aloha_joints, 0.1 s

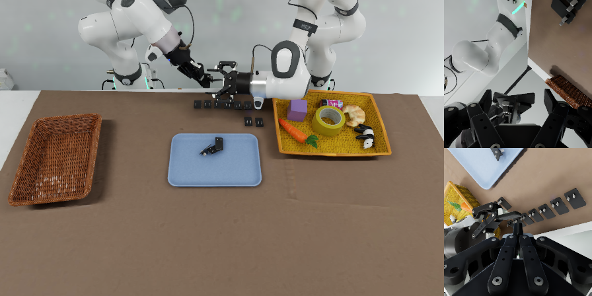R joints 20 -45 24 -162 58 134 46, 250 -82 172, 8 57 -82, -63 -61 -48, 2. L joints 6 -11 -53 -148 -105 107 -83, 237 -65 164, -30 -93 -21, 73 -8 -68, 76. Camera 1033 -45 868, -58 3 -81, 2 100 2
[0.109, -0.187, -0.927, -2.589, -1.824, 1.869, -1.452, 0.86, 0.356, -0.781, 0.425, -2.827, 1.005, 2.347, 0.811, 0.02]

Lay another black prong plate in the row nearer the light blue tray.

[0.111, -0.195, -0.925, -2.592, -1.819, 1.866, -1.454, 0.85, 0.356, -0.781, 0.425, -2.827, 1.005, 2.347, 0.811, 0.00]
